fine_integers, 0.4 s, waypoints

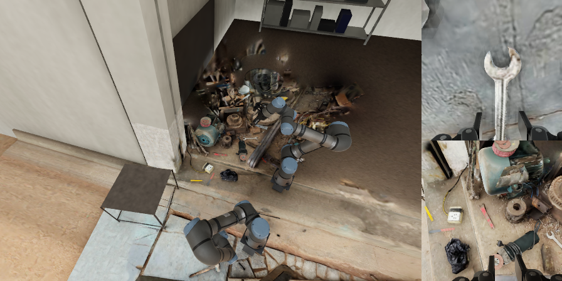R 377 -337 723, 48 1 -88, -2 -100 -2, 26. L 247 385 15, -4 -40 -91, 100 -4 -2, 43. Camera 35 817 1882, 34 -55 -76, -85 -53 0
37677,-33652,72323,-30307,301,-7748,2584,24749,38523,1528,20364,19713,-4570,4318

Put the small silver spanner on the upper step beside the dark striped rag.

37678,-33650,72325,-30306,300,-7748,2603,24751,38513,1375,20361,19714,-4569,361
